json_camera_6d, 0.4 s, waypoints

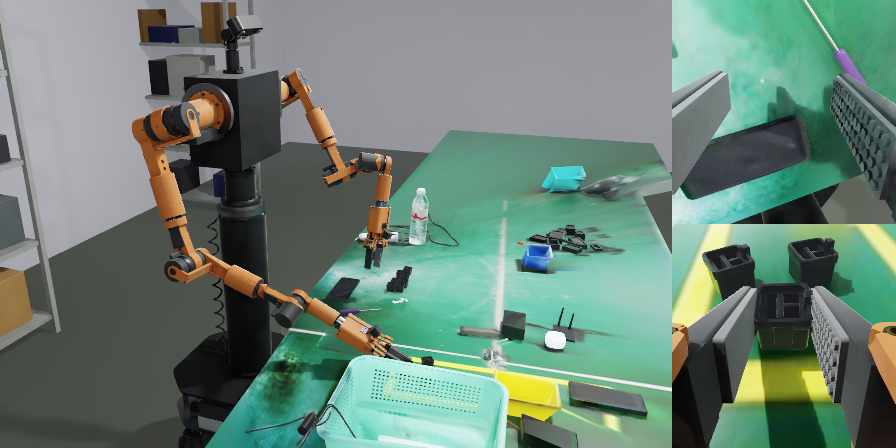R 179 365 1582, 85 50 -14, -34 32 -89, 27. L 117 132 1928, -13 99 11, -51 2 -86, 54. Camera 909, 0 -94 -34
{"right": {"position": [0.179, 0.365, 1.582], "rotation": [0.401, -0.803, -0.440, -0.337, 0.318, -0.886], "gripper": 0.027}, "left": {"position": [0.117, 0.132, 1.928], "rotation": [0.852, 0.169, -0.495, -0.506, 0.024, -0.862], "gripper": 0.054}}

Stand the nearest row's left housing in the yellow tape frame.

{"right": {"position": [0.180, 0.367, 1.582], "rotation": [0.399, -0.804, -0.440, -0.336, 0.318, -0.886], "gripper": 0.041}, "left": {"position": [0.114, 0.134, 1.928], "rotation": [0.850, 0.175, -0.497, -0.509, 0.026, -0.860], "gripper": 0.056}}
